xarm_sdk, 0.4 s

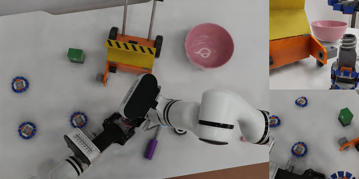R 316 -12 163, 31 39 -87, 79 -61 1, 51. L 307 8 15, 53 -75 -39, -82 -58 1, 47. Camera 152 9 975, 25 -4 -97, -15 -99 0
right.set_servo_cartesian([316.5, -11.7, 163.0, 179.5, -29.6, 52.8])
right.set_gripper_position(741)
left.set_servo_cartesian([306.8, 7.9, 15.2, 179.2, -67.2, -53.8])
left.set_gripper_position(672)

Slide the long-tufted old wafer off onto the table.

right.set_servo_cartesian([341.9, -67.2, 163.8, 179.7, -29.3, 43.7])
right.set_gripper_position(144)
left.set_servo_cartesian([307.0, 8.0, 15.2, 179.3, -67.2, -53.9])
left.set_gripper_position(16)
